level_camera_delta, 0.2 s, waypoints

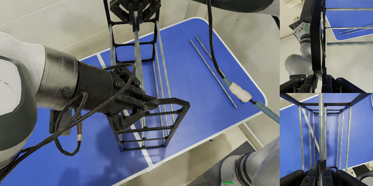R -11 496 437, 0 100 -7, 100 0 10, 8. L 20 424 173, 75 65 8, -9 -1 100, 13. Camera 918, 0 91 42, 100 0 0

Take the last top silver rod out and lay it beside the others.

R497494497498500500492 L501501495498501501488
